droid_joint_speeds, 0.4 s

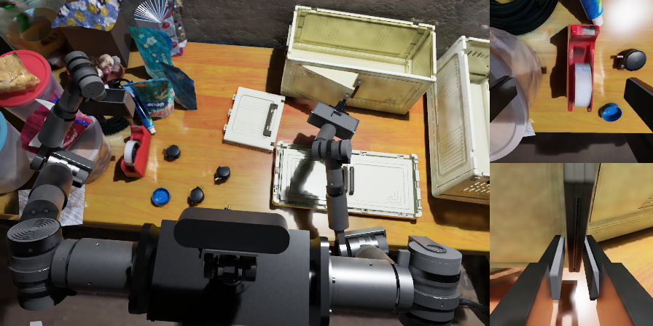R joints 119 -93 -102 -93 -32 71 34, 614 -325 131, 80 -37 -47, -42 -91 0, 13. L joints -131 -69 120 -114 -51 133 -52, 457 408 208, -1 -1 -100, -1 -100 1, 80. Camera -45 -16 1236, 35 1 -93, 7 -100 2

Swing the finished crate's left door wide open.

[0.00, -0.05, -0.02, 0.01, -0.12, 0.04, 0.07, 0.88, 0.00, 0.00, 0.00, 0.00, 0.00, 0.00, 0.00, 0.00]
